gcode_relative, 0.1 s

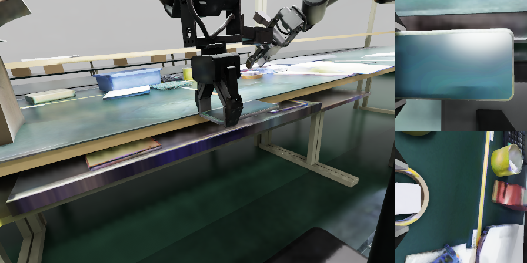R 449 -255 52, 70 11 -71, 15 -99 -1, 70. L 89 192 -1, 2 0 -100, -100 0 -2, 78. Camera -246 418 126, 82 -44 -35, -50 -86 -9

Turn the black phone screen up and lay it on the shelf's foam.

T1 G91 G1 X0.0 Y0.0 Z0.0 A0.0 B0.0 C0.0 S69.3
T2 G91 G1 X0.8 Y0.6 Z-13.2 A0.0 B-0.1 C0.3 S36.8
